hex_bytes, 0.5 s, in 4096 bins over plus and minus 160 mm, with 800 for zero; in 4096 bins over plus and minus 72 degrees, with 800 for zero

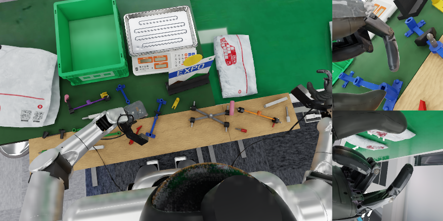R 601 778 311, -1 74 67, 39 -61 69, 41, tips 70 131 113, 69 153 133, 26 100 80, 23 99 84, 8 124 87. L -129 961 171, -4 100 6, -85 0 -53, 24, tips 39 -134 110, 23 -137 146, -11 -109 87, -17 -111 85, -26 -133 88. Camera 1008, 0 98 22, 100 0 0

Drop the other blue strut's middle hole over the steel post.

8008008008008008009DD8008008008008008008008008008008008008008008005B78308387F76D37D1C9D800800800800800800800800800800800800800800800
